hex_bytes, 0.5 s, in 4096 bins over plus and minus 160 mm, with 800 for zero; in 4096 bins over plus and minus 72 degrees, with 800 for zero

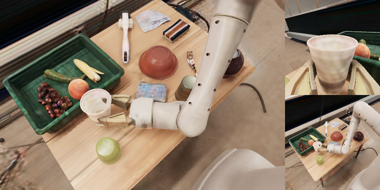R -125 522 216, -99 7 10, 11 13 99, 79. Camera 618, -1 89 45, 100 1 0

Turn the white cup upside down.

9097BA60B7EC810A8C868
